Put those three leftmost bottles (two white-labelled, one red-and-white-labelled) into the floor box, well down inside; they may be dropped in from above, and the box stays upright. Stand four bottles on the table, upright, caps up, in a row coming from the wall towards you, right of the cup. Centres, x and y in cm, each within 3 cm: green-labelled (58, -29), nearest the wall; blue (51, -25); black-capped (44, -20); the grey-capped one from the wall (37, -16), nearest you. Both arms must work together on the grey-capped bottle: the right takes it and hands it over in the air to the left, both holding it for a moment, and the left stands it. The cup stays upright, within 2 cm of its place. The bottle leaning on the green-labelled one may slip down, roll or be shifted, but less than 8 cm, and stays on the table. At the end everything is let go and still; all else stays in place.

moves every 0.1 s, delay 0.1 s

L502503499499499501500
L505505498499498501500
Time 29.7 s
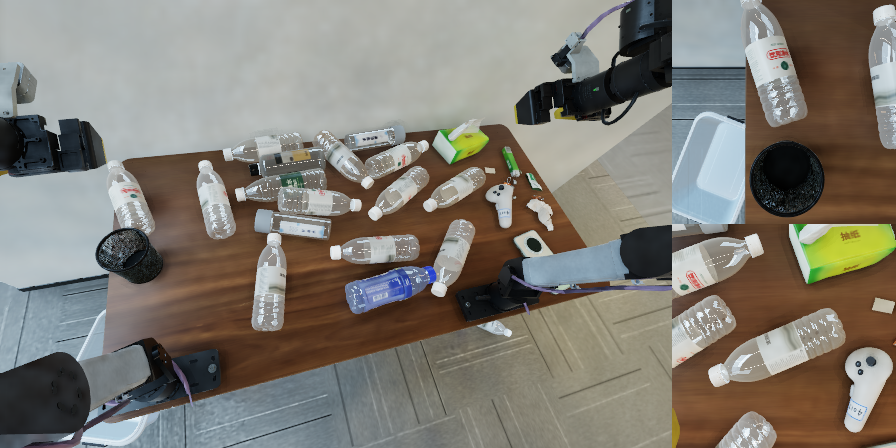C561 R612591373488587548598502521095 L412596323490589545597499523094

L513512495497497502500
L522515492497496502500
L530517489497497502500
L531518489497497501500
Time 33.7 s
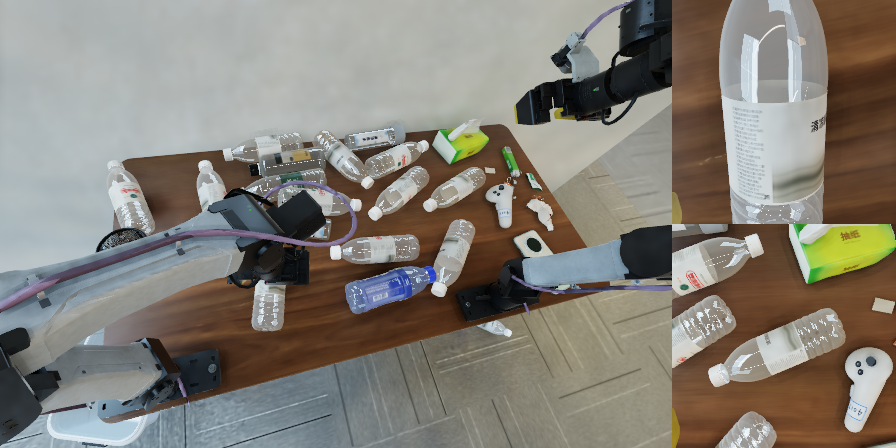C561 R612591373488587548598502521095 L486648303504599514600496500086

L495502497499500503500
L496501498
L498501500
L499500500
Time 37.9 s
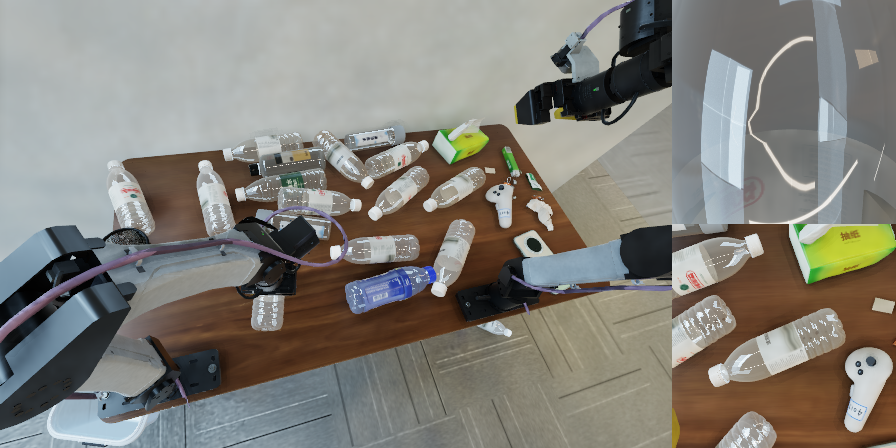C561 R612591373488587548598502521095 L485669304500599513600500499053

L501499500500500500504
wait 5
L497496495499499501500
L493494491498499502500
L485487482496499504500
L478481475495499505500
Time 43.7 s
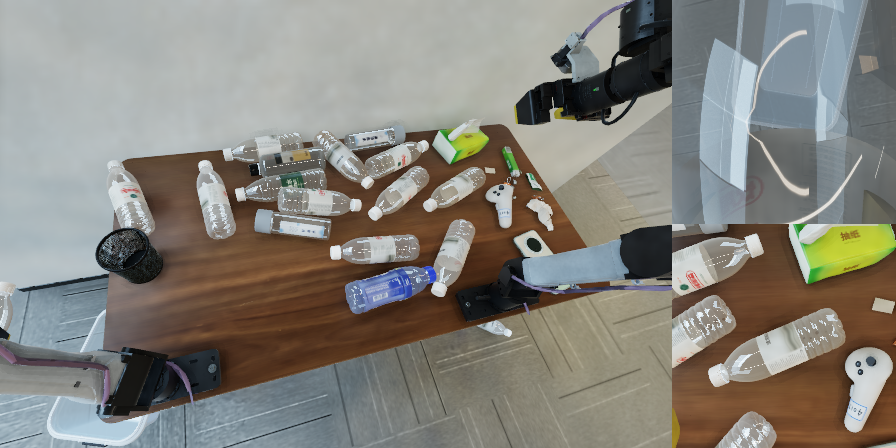C561 R612591373488587548598502521095 L358671271497600509600503502053

L496509501503502497500
L496510501503502497500
L498510501503502496500
L500508502503502497527
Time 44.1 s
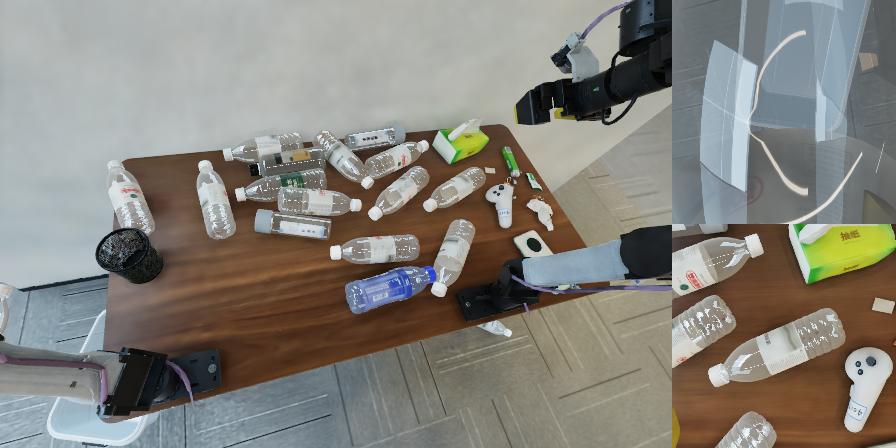C561 R612591373488587548598502521095 L355673270497599510600503500053

L501506502503501497527
L503504503503501497517
L503504503503501497500
L504505503503500497500
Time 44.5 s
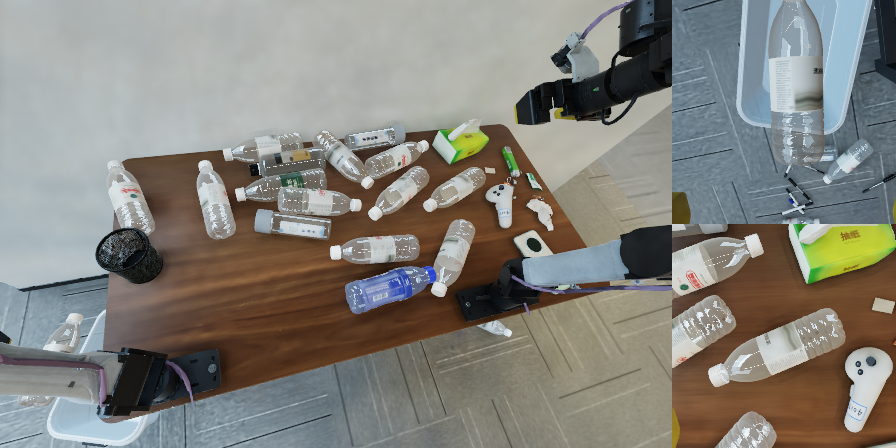C561 R612591373488587548598502521095 L354673270497599510600503499079

L505506503503500496500
L505505503503500497500
L504503502502500497500
L502501501
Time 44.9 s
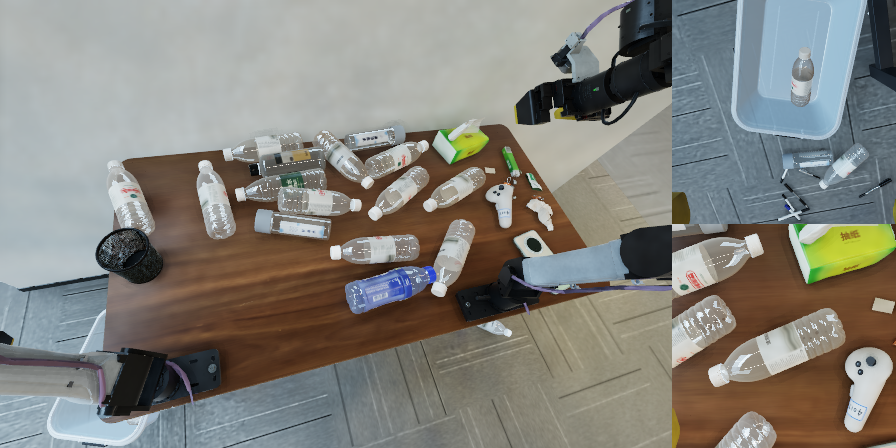C561 R612591373488587548598502521095 L355674271499599512600501499079

hold
hold
hold
hold
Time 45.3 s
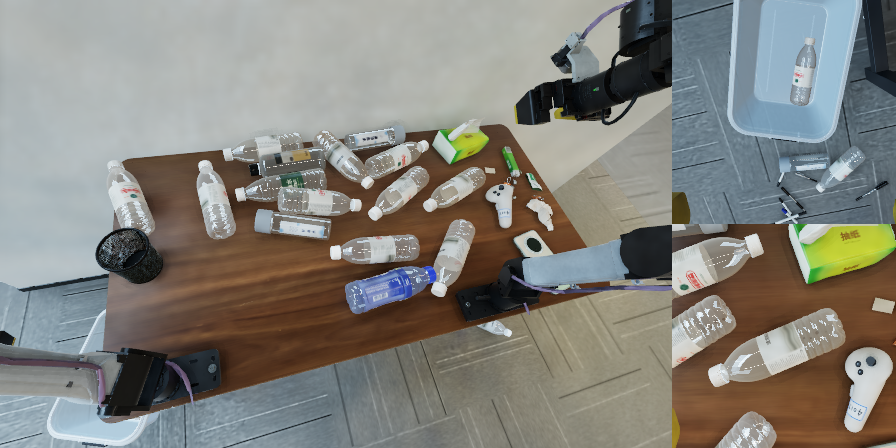C561 R612591373488587548598502521095 L356674271501599513600500499079

hold
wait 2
L503498503499498500500
L505497507498496499500
L511493516497494498500
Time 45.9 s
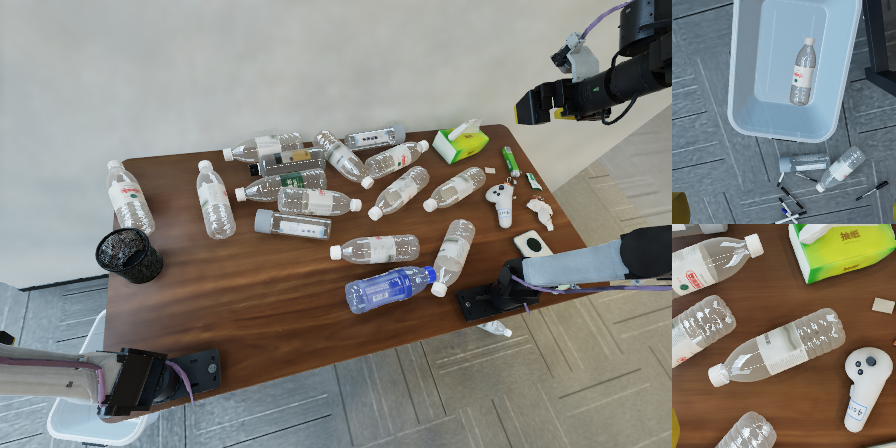C561 R612591373488587548598502521095 L356674271501599513600499500079

L517489524496491497500
L521484532495491497500
L522480533495490498500
L522478532495489498500
